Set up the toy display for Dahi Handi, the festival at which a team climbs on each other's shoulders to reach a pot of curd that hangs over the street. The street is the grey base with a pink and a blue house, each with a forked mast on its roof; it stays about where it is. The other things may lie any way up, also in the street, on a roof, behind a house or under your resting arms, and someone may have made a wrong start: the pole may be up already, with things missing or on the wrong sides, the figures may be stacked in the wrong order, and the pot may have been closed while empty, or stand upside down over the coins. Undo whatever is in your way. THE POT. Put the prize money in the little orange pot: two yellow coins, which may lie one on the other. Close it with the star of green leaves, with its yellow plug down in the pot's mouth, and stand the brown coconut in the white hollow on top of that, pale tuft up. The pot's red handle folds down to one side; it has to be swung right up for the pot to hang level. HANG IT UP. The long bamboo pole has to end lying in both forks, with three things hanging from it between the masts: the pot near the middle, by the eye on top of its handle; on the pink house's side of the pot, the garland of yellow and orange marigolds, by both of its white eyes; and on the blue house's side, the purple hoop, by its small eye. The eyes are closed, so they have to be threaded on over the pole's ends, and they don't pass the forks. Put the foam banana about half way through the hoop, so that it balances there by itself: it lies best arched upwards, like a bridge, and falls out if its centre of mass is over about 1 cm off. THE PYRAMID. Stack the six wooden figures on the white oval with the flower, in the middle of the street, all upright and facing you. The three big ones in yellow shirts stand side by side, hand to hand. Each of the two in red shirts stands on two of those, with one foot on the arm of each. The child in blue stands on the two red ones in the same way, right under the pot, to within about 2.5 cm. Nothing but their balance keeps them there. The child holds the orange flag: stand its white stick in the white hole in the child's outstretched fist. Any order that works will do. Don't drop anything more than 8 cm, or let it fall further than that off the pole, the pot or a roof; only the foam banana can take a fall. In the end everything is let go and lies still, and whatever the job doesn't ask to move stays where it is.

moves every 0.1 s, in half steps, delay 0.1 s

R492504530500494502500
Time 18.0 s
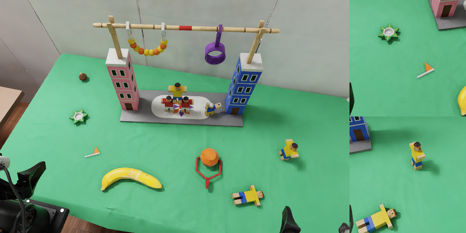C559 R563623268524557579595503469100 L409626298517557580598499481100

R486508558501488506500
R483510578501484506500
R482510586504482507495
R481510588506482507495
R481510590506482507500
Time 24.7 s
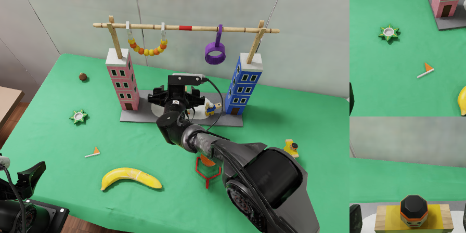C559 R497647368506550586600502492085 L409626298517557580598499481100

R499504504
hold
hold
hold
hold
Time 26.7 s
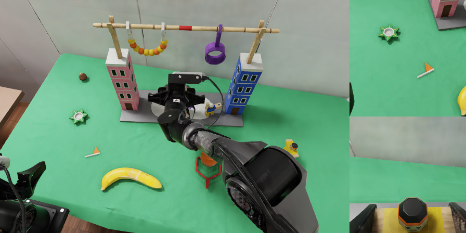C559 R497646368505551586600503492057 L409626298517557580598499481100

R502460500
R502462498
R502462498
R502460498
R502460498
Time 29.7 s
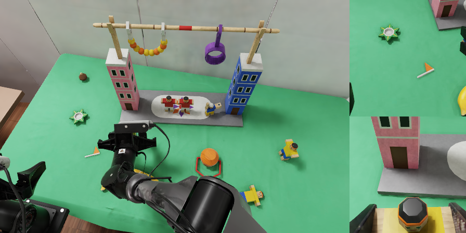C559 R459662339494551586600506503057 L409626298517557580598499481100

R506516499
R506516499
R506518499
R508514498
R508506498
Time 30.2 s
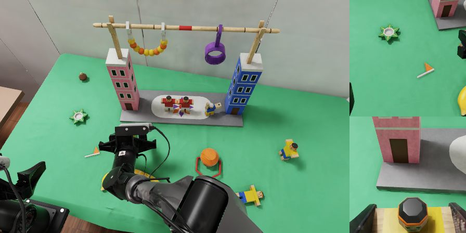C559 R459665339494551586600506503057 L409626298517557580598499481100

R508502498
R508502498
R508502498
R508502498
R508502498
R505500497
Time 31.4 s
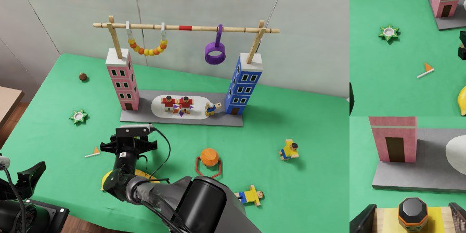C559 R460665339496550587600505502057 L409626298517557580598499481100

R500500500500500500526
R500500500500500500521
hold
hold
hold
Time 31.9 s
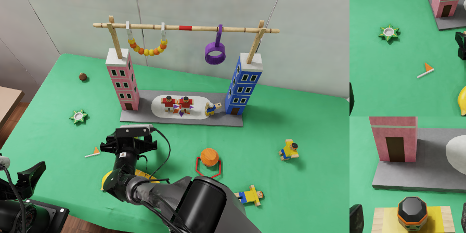C559 R460665339496550587600505502082 L409626298517557580598499481100

hold
R501490479
R501478459
R502466444
R501458440
R511442487500500510484
R522428534504496516484
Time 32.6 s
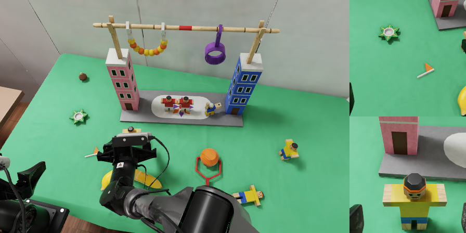C559 R460660329494550587600504504074 L409626298517557580598499481100

R535438566503500514476
R542456579502502510483
R544472576501504504492
R526482554
R533486546498502500493
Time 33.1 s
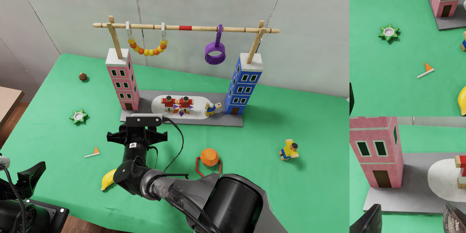C559 R470653343496548588600509500051 L409626298517557580598499481100

R545492543498502498494
R556494547497504497500
R550496540
R544500533497502497500
R539500526497502497500
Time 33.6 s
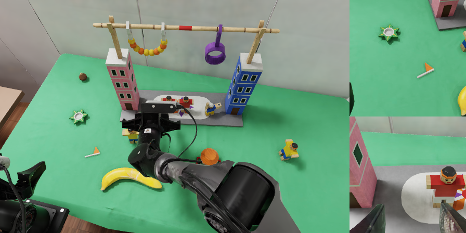C559 R480653351501549587600507495045 L409626298517557580598499481100

R533500521
R529498518498500498500
R522498518498500498500
R518496514
R515496513
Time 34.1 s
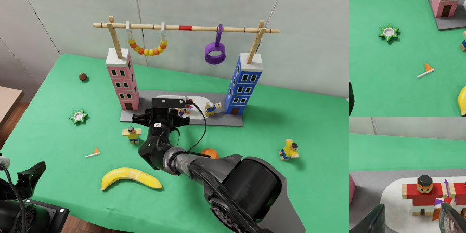C559 R486654355504550587600504493045 L409626298517557580598499481100

R513496511500500500500
R513496511
R515496511498500500500
R512496510
R506496507
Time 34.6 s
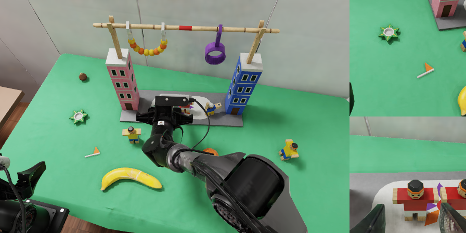C559 R489654356505550587600503493045 L409626298517557580598499481100

R503496503
R500494502
R498494502
R498496502
R498496502
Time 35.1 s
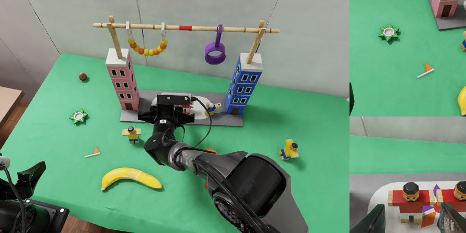C559 R489654357505550586600503493045 L409626298517557580598499481100

hold
hold
hold
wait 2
R502504516
R503512532502502500500
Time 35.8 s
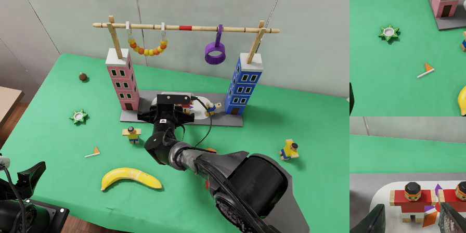C559 R489654357504551586600504493045 L409626298517557580598499481100

R505516540
R502524536
R500522527
R497520523
R499518521
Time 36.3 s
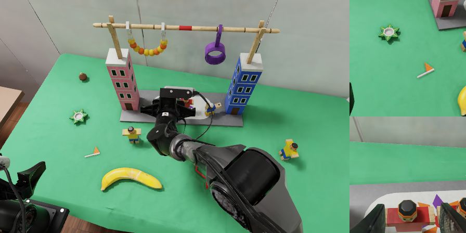C559 R491656364506550586599505491045 L409626298517557580598499481100

R496516519
R497514515
R497516513
R497518515
R497518513
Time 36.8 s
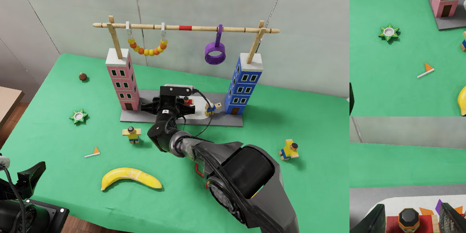C559 R490658367505550586600504492045 L409626298517557580598499481100

R496514509
R497510505
R497508503
R497508503
R497508503
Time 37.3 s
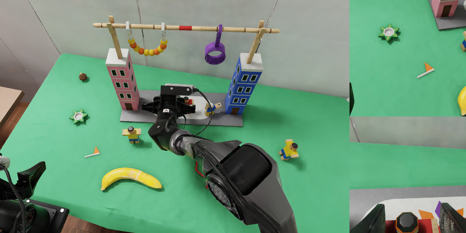C559 R491659368505550586600504491045 L409626298517557580598499481100

R497506503
R498504500500500498460
R500502500500502498460
R500500500500502498472
R502500500500502500484
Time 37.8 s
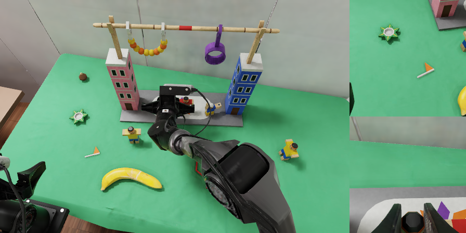C559 R490659368505550586600503492017 L409626298517557580598499481100

R502500498500502500484
R502500498500502500484
hold
hold
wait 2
R498492498
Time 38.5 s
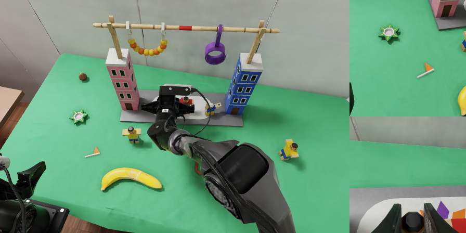C559 R490659368506550586600503491017 L409626298517557580598499481100

R498484498
R496478499
R494472499
R492464502
R492458502
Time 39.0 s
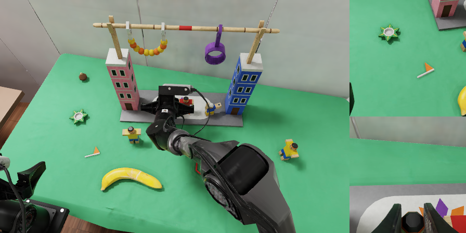C559 R490659367507552585600502491017 L409626298517557580598499481100

R495458503
R495458503
R489458486502496502490
R484456467503494503490
R483472442502492502490
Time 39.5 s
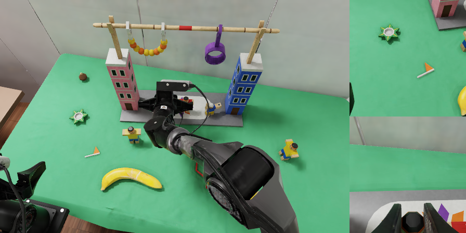C559 R488652366505551586600503492017 L409626298517557580598499481100

R487492425502494500490
R489504416500494502490
R493504415
R496502417502494502490
R496502419502494502490
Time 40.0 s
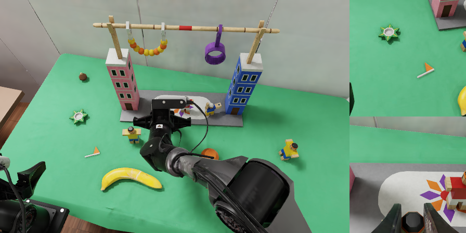C559 R486654348502553585600502497017 L409626298517557580598499481100

R499502422502494502490
R501500430503494503490
R501498442505496503490
R501494467
R501502479504496501490
